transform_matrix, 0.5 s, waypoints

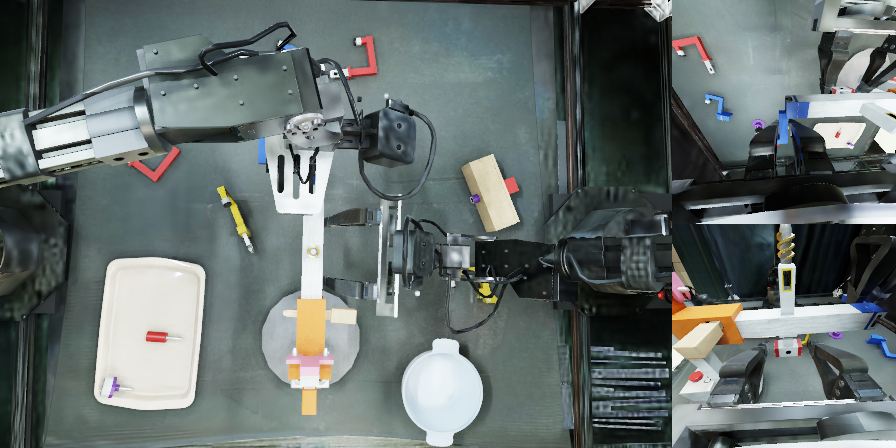R -1 -5 134, 5 99 -15, 100 -5 -2, 57. L 110 25 180, -1 3 -100, -100 2 2, 13. Camera -3 -2 699, 7 -5 -100, 0 -100 5
right matrix: 0.024 0.999 0.046 -0.001 0.150 -0.049 0.988 -0.005 0.988 -0.016 -0.151 0.134; gripper: 0.057
left matrix: -0.021 -1.000 -0.015 0.110 -0.999 0.021 0.029 0.025 -0.029 0.015 -0.999 0.180; gripper: 0.013

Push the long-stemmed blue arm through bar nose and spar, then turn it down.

right matrix: 0.020 0.999 0.044 -0.001 0.175 -0.047 0.984 -0.026 0.984 -0.012 -0.175 0.133; gripper: 0.058
left matrix: -0.027 -0.999 -0.017 0.107 -0.977 0.030 -0.210 0.025 0.210 0.011 -0.978 0.173; gripper: 0.000
